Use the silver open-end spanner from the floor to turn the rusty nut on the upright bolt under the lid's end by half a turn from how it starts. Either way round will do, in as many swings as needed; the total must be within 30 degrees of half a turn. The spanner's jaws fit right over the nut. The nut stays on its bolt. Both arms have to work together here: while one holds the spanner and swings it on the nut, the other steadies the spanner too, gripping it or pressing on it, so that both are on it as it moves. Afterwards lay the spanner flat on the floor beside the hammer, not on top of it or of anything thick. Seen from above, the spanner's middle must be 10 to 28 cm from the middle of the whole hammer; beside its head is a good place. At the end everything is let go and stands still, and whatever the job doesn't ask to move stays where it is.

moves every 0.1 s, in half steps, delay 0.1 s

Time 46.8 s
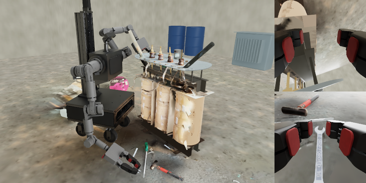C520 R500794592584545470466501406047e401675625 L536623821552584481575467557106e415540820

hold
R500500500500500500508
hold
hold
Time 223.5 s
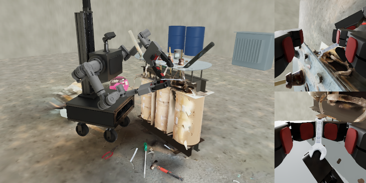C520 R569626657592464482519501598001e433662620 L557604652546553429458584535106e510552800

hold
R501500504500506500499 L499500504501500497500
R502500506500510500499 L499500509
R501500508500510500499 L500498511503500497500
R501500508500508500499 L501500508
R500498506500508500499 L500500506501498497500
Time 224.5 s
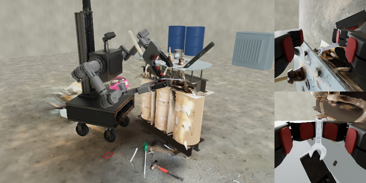C520 R570626659589464473530501595001e436663632 L557605655548553430460584536106e508550801

R501500502500506500499 L501500504
R499498504 L499500504503500497500
R500500506500506500499 L499500504
R501500504500506500499 L500500506
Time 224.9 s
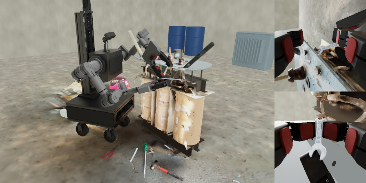C520 R570626660588464470533501595001e436663636 L557604656549553431461584537106e508549802

R502498506500506500499 L502500506501502497500
R501500504500506500499 L499500504
R499500504500506500499 L499500504503500497500
R499500504500506500499 L499500504
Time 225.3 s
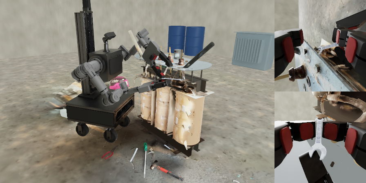C520 R570626661587464466536501593001e437663641 L557605657550553431463585538106e508549802

R501500504500506500499 L499502504503502497500
R501500504
hold
hold
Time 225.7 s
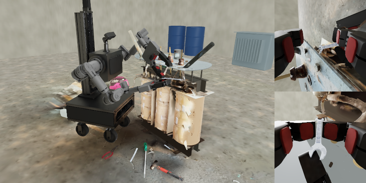C520 R570626661586464464539501592001e438663645 L557605658550553432465585540106e507548802

hold
hold
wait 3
R494500500 L500492500
R490500502 L499482498
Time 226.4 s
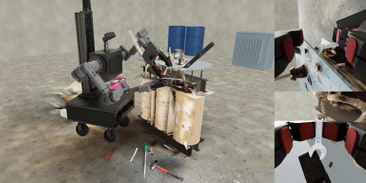C520 R570626661586464464539501592001e438663645 L557605658550553432465585540106e507548802

R484500502 L500486500
R478500504 L500490500
R476502504 L500492500
R477502502 L500494500
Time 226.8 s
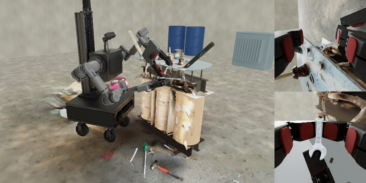C520 R566625662586464464539501592001e436664643 L557602658550553432464584540106e507548802

R483500489501488502499 L502494489495498504500
R490498478501474504499 L503494478491498510500
R494502479499478504499 L501496480493498511500
R498502482499480503499 L502500482496500508500
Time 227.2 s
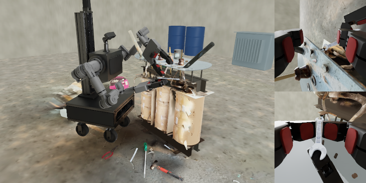C520 R563625659590465472530501595001e433665630 L558600655549552430461585536106e508549801

R498502484499480503499 L501502480496502508500
R499502479498480501499 L501502480495502508500
R499502481500482500499 L502500482496502506500
R500502483500484500499 L503500484495502504500
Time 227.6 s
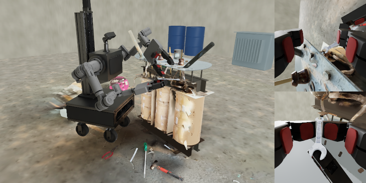C520 R563625655593466486516502599001e428661611 L558600652546553428456583534106e510552799

R499502485500486500499 L503500486493500505500
R500502487500486500499 L502500489493500505500
R502502489500488500499e494462449 L502500489495500504500
R502500489500490500499e496462455 L502500489497500503500
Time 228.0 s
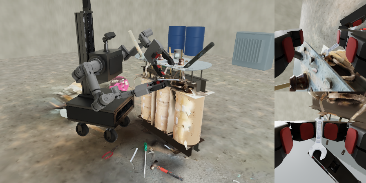C520 R563625653594466496505501600001e425655599 L558600649543551426454583531106e511554799

R500500489500490500499 L503500490497500503500
R499500492500494500499 L502500493
R500500494498494501499 L502500495496502501500
R502500495500494500499 L502500493
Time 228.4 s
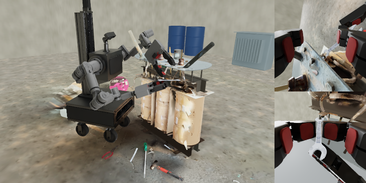C520 R563625651594466501499501600001e424649593 L559600647542550425453583529106e512555799

R502500493500494500499 L502502495496500501500
R502500493500494500499e501474478 L502500495
R502502493500494500499e503472480 L502500495499500503500
R501500496 L502500495497500503500
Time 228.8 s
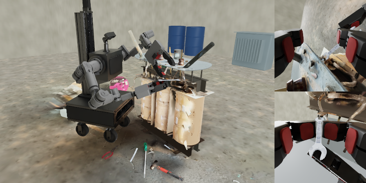C520 R563625650594466506494501600001e423645589 L559600646541549423452583527106e513556799

R500500494500496500499 L502502495
R501500496500494500499 L501500496
R502500495 L501500496498502501500
R502500495500496500499 L501500496
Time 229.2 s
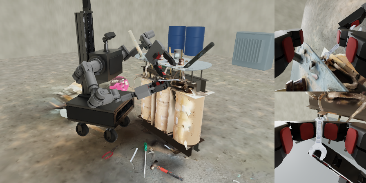C520 R563625649593466509491501600001e422642586 L560600645541548423451583526106e514557799

R501500496501494502499e499478485 L502502495498500501500e498496501
R501500496e501476485 L502500495496500501500
R502500493500496500499 L502500495
R502502495500494500499 L502498495
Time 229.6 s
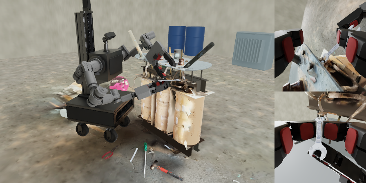C520 R563625648593466512488501599001e422639583 L560601644540547422451583525106e514557799

R502500495 L501500496499500503500
hold
hold
hold
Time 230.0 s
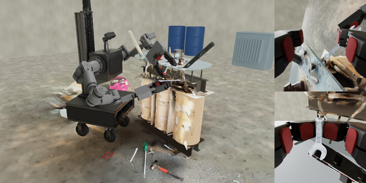C520 R563625647593466514486501599001e421637582 L561600643540547421450583524106e514557799

hold
Le484476504
Le466456506
L500496500
L504494501
L507494502
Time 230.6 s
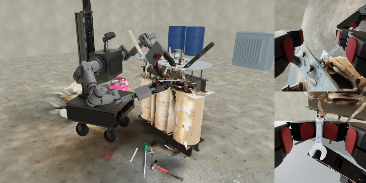C520 R563625647593466514486501599001e421637582 L559600643539547421449583525106e511553799

L505498502
L503498501
L503496501
hold
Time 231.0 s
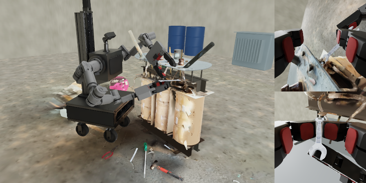C520 R563625647593466514486501599001e421637582 L560601643539547421449583524106e510553799

hold
hold
R502500489500486500499 L505500490494500500500
R506502476500474500499 L509500478489500500500
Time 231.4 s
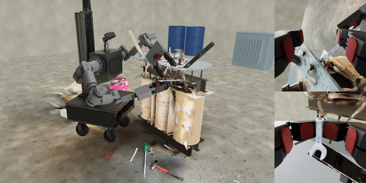C520 R563626648593466516483501599001e420636581 L560600643539546421449583524106e510553799

R507502474497478499499 L510500479489498500500
R508498480497478499499 L510500481490498502500
R508500482498476501499 L510500481490500502500
R510500479497478499499 L512500481489500500500
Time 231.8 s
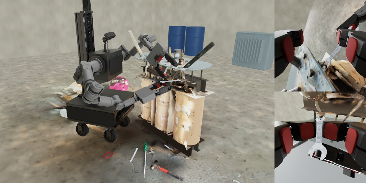C520 R565626643589466532466500594001e417629576 L562599638540540417449585517106e511554799

R505498490499488498499 L509502488494500500500
R505498496499490498499 L507500489496498501500
R506500494500486500499 L508500486
R507498491497486499499 L508502486496498501500
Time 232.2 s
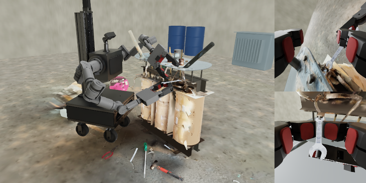C520 R567626640585466541456500590001e419626576 L564599636540537416449585512106e511555797

R506498494497486499499 L509502488494498502500
R505498496500488500499 L509502490
R505498496500490500499 L508502493499498503500
R505498496499492498499 L506502494499498503500
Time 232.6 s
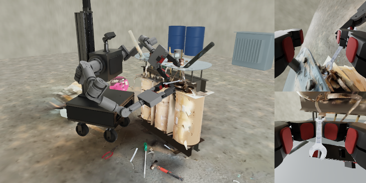C520 R568626638581466549449501586001e423624577 L566600633541535416447585509106e511557795

R506498498499492498499 L505502492
R504500499500492500499 L506502494496500501500
R504500499500492500499 L506502494
R504498499500494500499 L504502494
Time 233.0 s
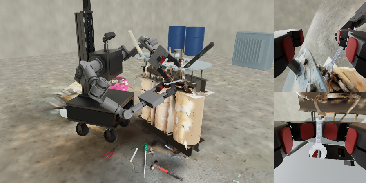C520 R570626637578466553444501583001e427624579 L567600632541534415446584508106e511558794

R503498501500494500499 L505502496498498501500
R504500499 L505500496
R502500499500496500499 L503500497
R502500499500494500499 L503500497
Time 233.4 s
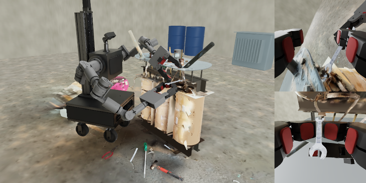C520 R570626636576466556441501581001e430624581 L569601631542533415446584506106e512559793

R504500499 L505500496499500503500
R503500501499496498499 L503500497
R502500499500496500499 L503504497e494496494
R502500499500494500499 L503502497498498501500e491494493
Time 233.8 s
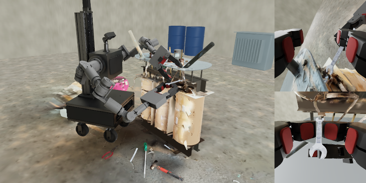C520 R571626636574466558438501579001e433625583 L569600630541533415445583506106e512560793

L503500497
hold
R501500502
R503500503
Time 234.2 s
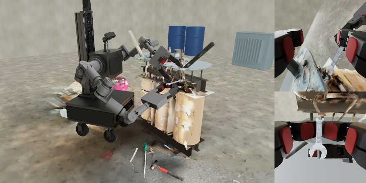C520 R571626636573466560437502577001e436626585 L570600630542532415445583504106e511560792

R503500503
R503500503
hold
hold
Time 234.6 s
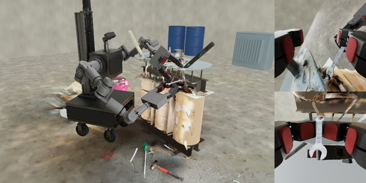C520 R572626637572466560436502577001e436626586 L570600630542532415445583504106e511560792

hold
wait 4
R502502499
hold
hold
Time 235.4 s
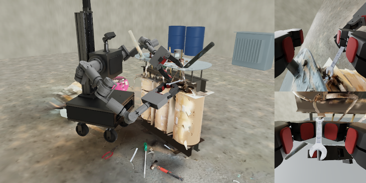C520 R572626636572466560437502577001e436626586 L570600630542532415445583504106e511560792

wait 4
R501500502
R503500503
R503500503
R501500504
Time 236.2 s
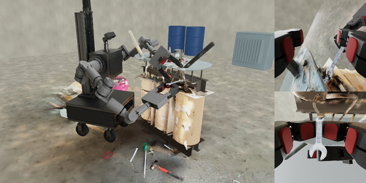C520 R572626637572466560436502577001e437626586 L570600630542532415445583504106e511560792

R501500504
hold
R503500501
R503500501
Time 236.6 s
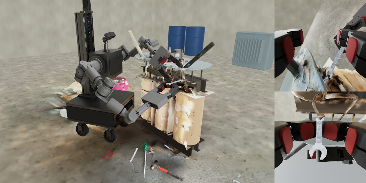C520 R572626637572466560436502577001e437626586 L570600630542532415445583504106e511560792

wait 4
R503500501
R503500503
R502500506
R504500505
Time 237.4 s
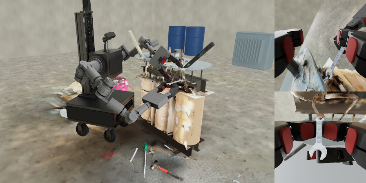C520 R573626638572466560436502577001e437626587 L570600630542532415445583504106e511560792

R503500503
R501500504
R501500504
R503500503
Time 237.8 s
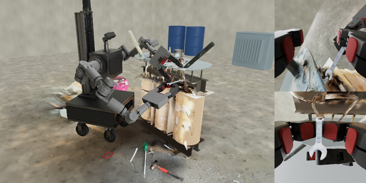C520 R573626639572466560436502577001e438627587 L570600630542532415445583504106e511560792

R503500503
R503500503
R503500503
R501500504
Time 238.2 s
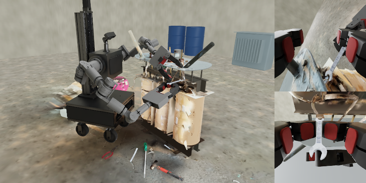C520 R574626640572466560436502577001e438627587 L570600630542532415445583504106e511560792

R501500504
hold
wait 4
L499502498
R498500501500502500499
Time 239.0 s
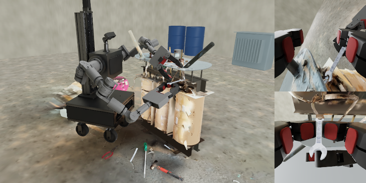C520 R574626640572466560436502577001e438627587 L570600630542532415445583504106e511560792

L499504498
R498500501500504500499 L501504497
R499500503 L499504498
R499500503500504500499 L500506500
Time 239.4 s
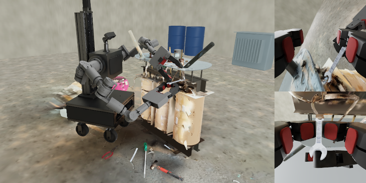C520 R574626640573466559438502578001e436626586 L570601629542532415445583504106e511560791

R498500501 L500506500
hold
hold
hold
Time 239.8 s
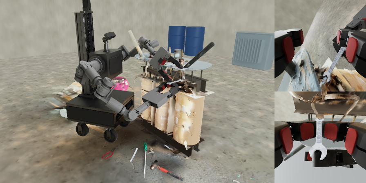C520 R574626641574466558439502579001e435626585 L570602629542533415445583505106e511560791

hold
hold
hold
hold
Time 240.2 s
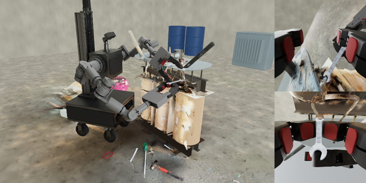C520 R574626641574466558439502579001e435626585 L570602629542532415445583504106e511560791

hold
L500504500
hold
hold
L502504499
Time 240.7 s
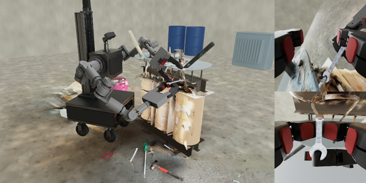C520 R574626641574466558439502579001e435626585 L570603629542533415445583504106e511560791

L500504500
L500502500
L500504500
hold
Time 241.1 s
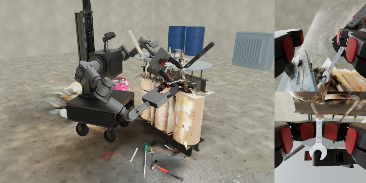C520 R574626641574466558439502579001e435626585 L570603629542532415445583504106e511560791

hold
L500504500
hold
L500500500
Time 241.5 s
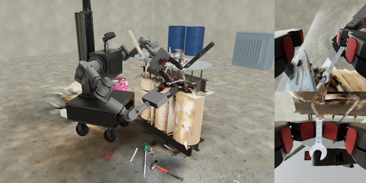C520 R574626641574466558439502579001e435626585 L570603629542532415445583504106e511560791

hold
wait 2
R496500506500510500499 L493502509502502499500
R491498512500520500499 L483502517505502496500
R493500505500518500499 L485500516505502496500
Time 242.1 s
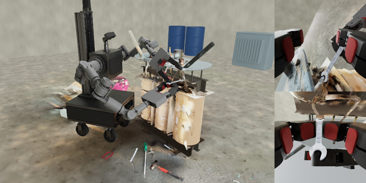C520 R573626641577466554443502582001e432625582 L568604630541533415445583505106e511559792

R495502504501518502499 L487496516505502496500
R493500511501520502499 L483496519505504496500
R493502511501516502499 L487500517505504496500
R494502506500516500499 L489498517506502498500
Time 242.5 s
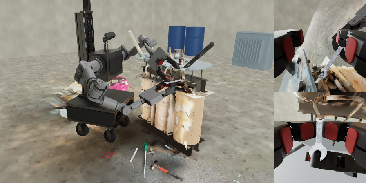C520 R572626644584467543455502589001e423627578 L565604633540535415447584510106e510555795

R495500508500518500499 L489500517508502497500
R495500510503516501499 L489500517508502497500
R498502507503508501499 L493498511e493488505
R498502505502508499499 L495500510506500500500
